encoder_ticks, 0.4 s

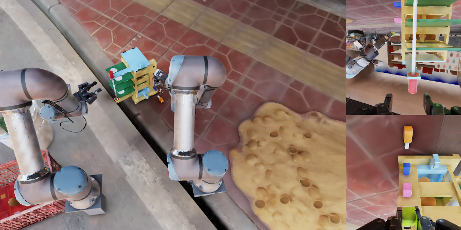R joints 84 -45 120 -209 -67 -21, 668 -130 327, 68 33 -65, -43 90 0, 21. L joints 94 -47 119 -104 -207 152, 569 232 427, 43 -87 25, 90 45 0, 52. Camera -335 -2 1546, 51 -13 -85, -14 -99 6
3003,1533,3410,-327,1290,1804,21,3113,1510,3403,868,-302,3773,52

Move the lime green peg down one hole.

3008,1522,3397,-279,1283,1792,0,3113,1510,3403,868,-302,3773,52
